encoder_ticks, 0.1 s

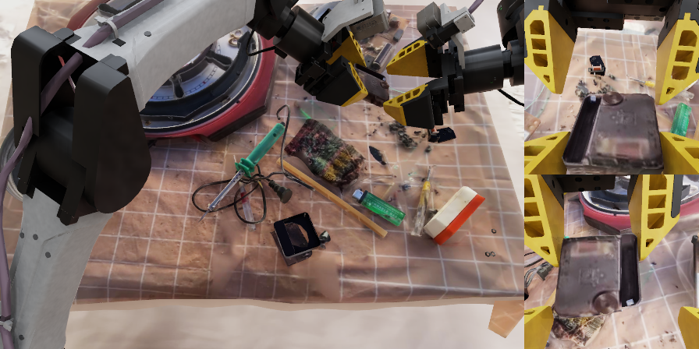R joints -5 121 91 -58 -63 -75, 413 -165 123, 9 89 -44, 96 -19 -20, 82. L joints -30 142 131 -54 54 46, 415 -111 135, -18 -82 -54, -98 8 20, 56. Camera 54 3 556, 43 4 -90, 5 -100 -2
1995,3423,3080,1387,1328,1191,82,1705,3662,3543,1431,2657,2569,56

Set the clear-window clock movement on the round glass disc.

2004,3391,3043,1418,1321,1235,81,1705,3662,3543,1431,2657,2569,51
